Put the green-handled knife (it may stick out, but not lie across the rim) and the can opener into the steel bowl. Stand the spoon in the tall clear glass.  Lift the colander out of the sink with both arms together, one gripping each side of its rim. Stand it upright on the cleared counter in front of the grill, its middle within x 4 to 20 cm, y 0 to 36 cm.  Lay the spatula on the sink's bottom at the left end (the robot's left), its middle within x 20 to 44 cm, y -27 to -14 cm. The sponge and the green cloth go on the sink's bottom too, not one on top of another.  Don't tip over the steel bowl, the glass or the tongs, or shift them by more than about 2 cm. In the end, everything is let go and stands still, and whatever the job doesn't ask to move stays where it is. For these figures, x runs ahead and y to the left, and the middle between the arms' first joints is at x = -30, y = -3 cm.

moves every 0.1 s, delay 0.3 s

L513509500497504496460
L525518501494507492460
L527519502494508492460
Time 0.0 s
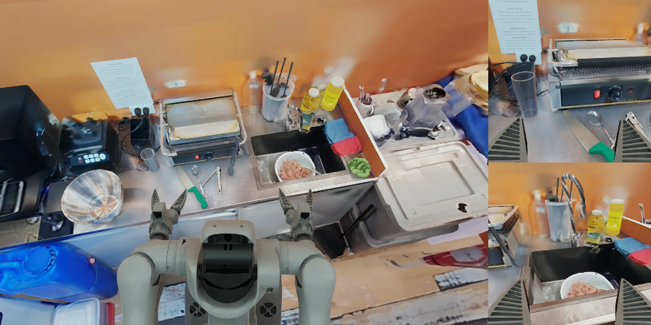C559 R564775375501535594600500499119e542727214 L431777375498537593600500502119e431724213

L528517505495506494469
L530518508494505495477
L532519509494505496500
L522510508496504497500
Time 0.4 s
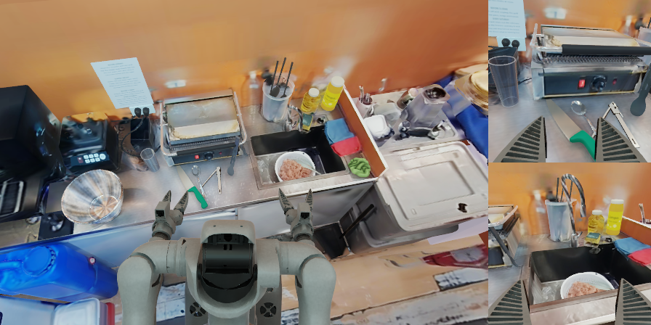C559 R564775375501535594600500499119e542727214 L441785375510544589599490494048e429730215

L521509510496503500500
L527512514495502501500e491534528
L531512516495502502500
L521507513497501502500
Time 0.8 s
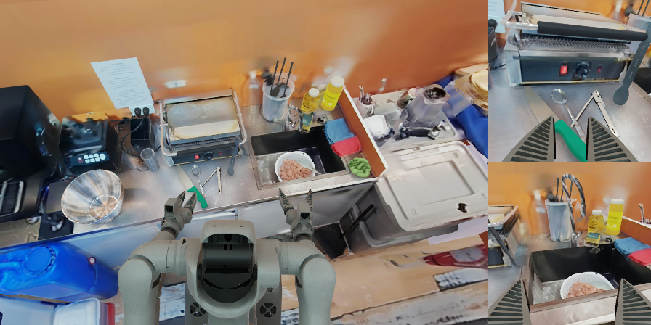C559 R564775375501535594600500499119e542727214 L451792378516551585598485490042e427740223

L519506515498500503500
L524510517496500505500
L527511519496500506500
L519506517498499504500
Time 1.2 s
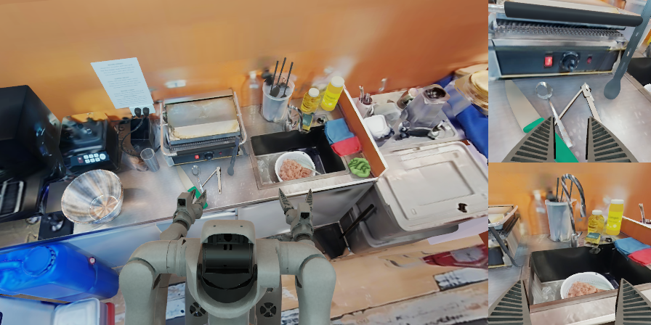C559 R564775375501535594600500499119e542727214 L461796383516556581599487490042e427754235

L515504515498499504500
L514505513497499504500
L513504513498499504500
L510502512499499503500
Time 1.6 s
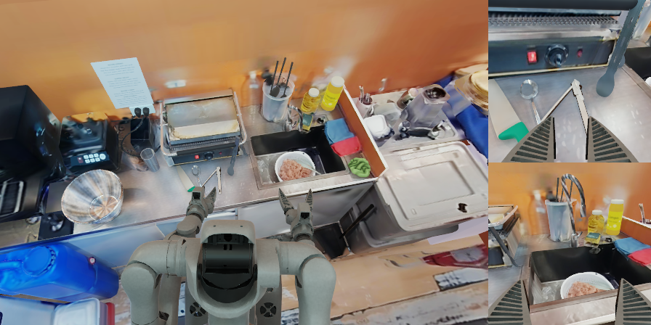C559 R564775375501535594600500499119e542727214 L471800388511561578599493491042e432765248

L509502509499499503500
L507502507
L506502505499499501500
L504502504499499502500
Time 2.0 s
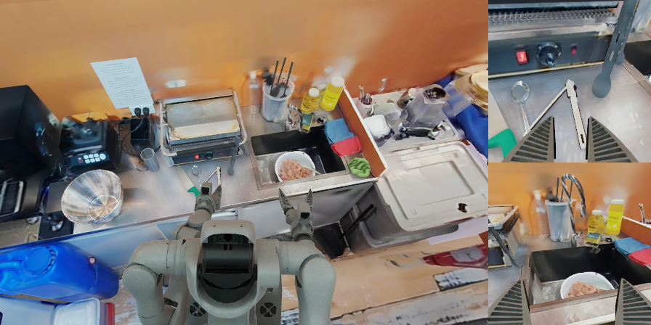C559 R564775375501535594600500499119e542727214 L475801392507564577600498492042e437770257

L505502504
L505502504499500501500
L504502503
L503501503499500501500
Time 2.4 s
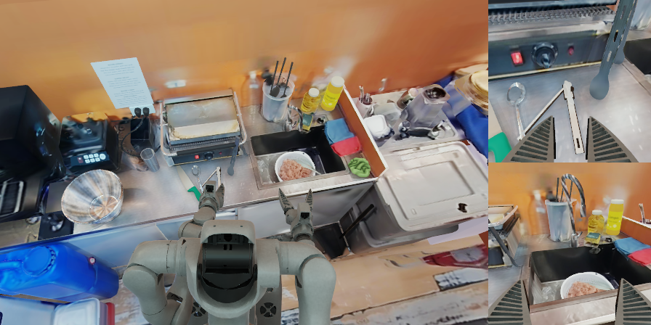C559 R564775375501535594600500499119e542727214 L478802394506564576600500493042e440771261

L502501501
hold
hold
hold
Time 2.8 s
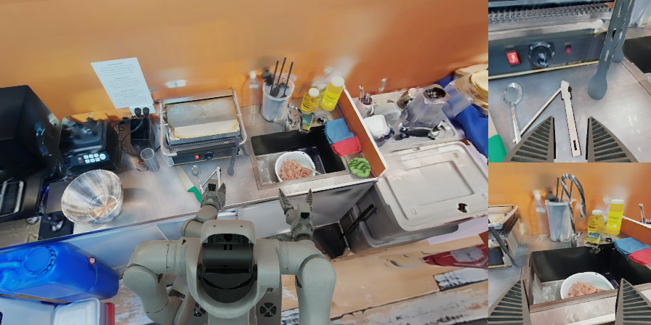C559 R564775375501535594600500499119e542727214 L479803395505565576600500493042e442772264

L500510510498498500500
L500520520496496500500
L499523524496496500500
L501523523498497500500
L501516516
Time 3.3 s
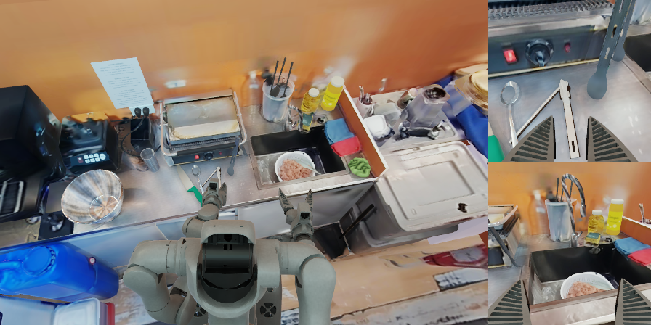C559 R564775375501535594600500499119e542727214 L479807398503568574600501495042e445773267

L500509511
L500504506
L501502504
L501500503500500499460e494501503
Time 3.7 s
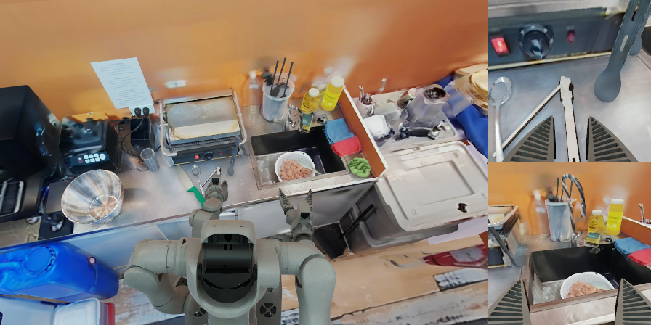C559 R564775375501535594600500499119e542727214 L479814404501569572600501498042e448774272

L501499502500500499460e494501503
L497500502501500501477
L498500501501500501486
L498500500500500500486
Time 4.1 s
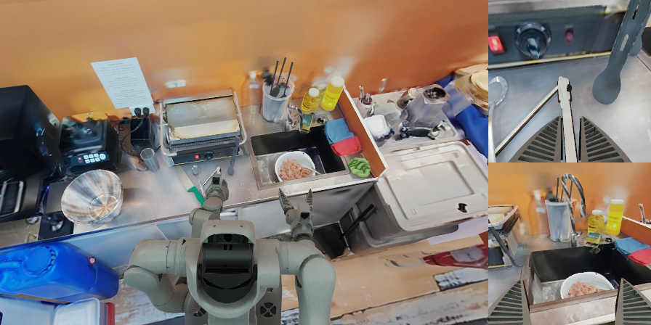C559 R564775375501535594600500499119e542727214 L480815405502569572600500498014e447774273

L499500499500500500486
L508500509
L516500518
L514484516503498499490
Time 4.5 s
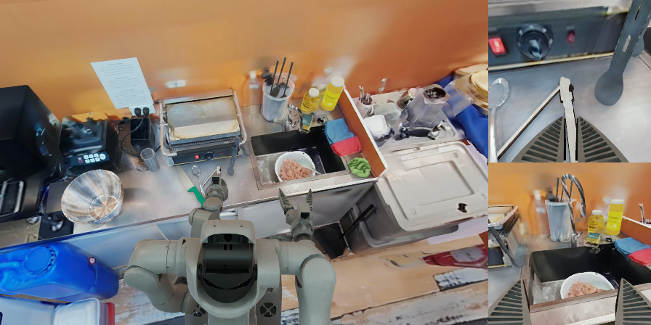C559 R564775375501535594600500499119e542727214 L479815405501569572600501498014e447774275

L508469509507495499490
L505461506509494500490
L504462504509494500490
L502477503505496499490
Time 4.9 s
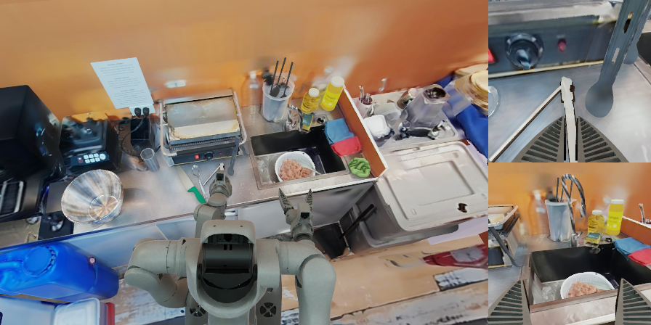C559 R564775375501535594600500499119e542727214 L484809411499566575600501501014e451774278

L500492501e498501501
L499498500e495501501
L497498502
L498499501
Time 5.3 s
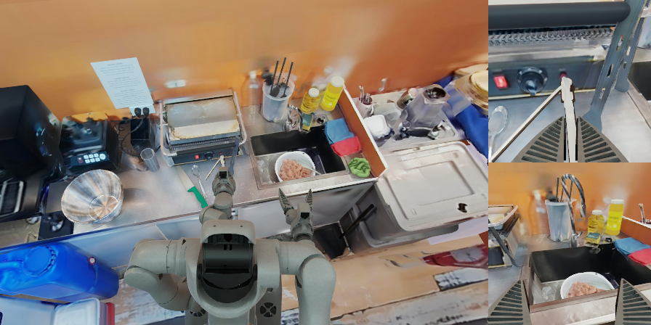C559 R564775375501535594600500499119e542727214 L486800411495560580600500506014e454773276

L498499501
L498500501
hold
hold
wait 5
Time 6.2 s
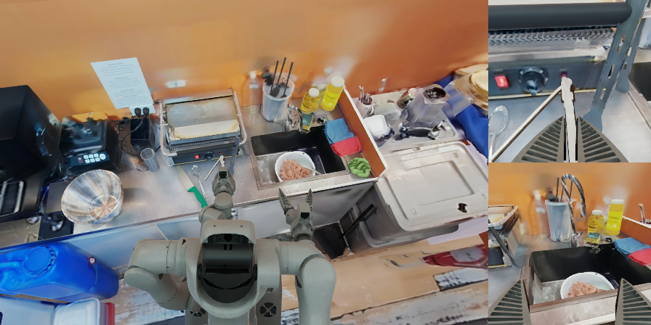C559 R564775375501535594600500499119e542727214 L485800411495560580600500506013e451774275

L489493492502501500490
L477487484504502500490
L471489479504503500490
L481494483502502500490
L481493483502502501490
L478490481503503500490
L473489478503503501490
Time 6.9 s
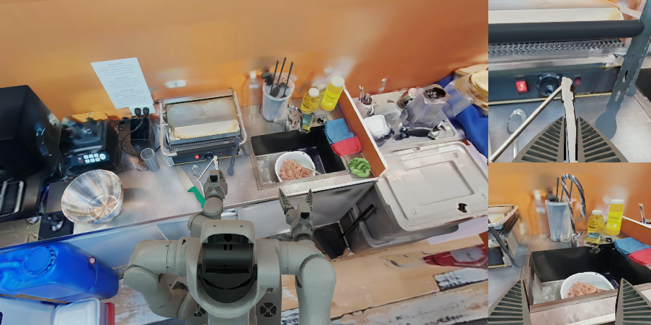C559 R564775375501535594600500499119e542727214 L476794406497556583600500504013e442773267

L482494482502503501490
L482494482502503500490
L478491480502503500490
L474489477503503500490
